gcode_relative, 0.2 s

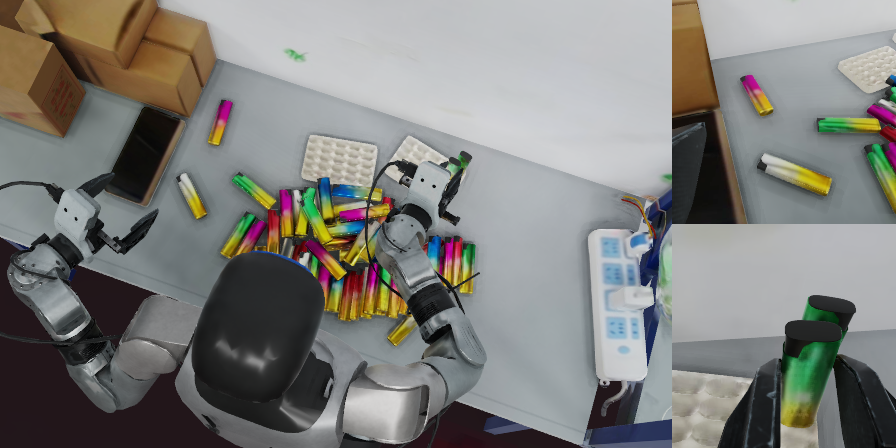R 399 -131 68, 93 -25 -27, -22 -97 13, 20. L 167 289 170, 90 -35 -25, -35 -94 4, 82. Camera -75 -104 1261, 27 9 -96, 33 -94 0

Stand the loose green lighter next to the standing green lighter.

T1 G91 G1 X0.7 Y-3.5 Z-0.9 A2.7 B0.2 C-0.1 S0.0
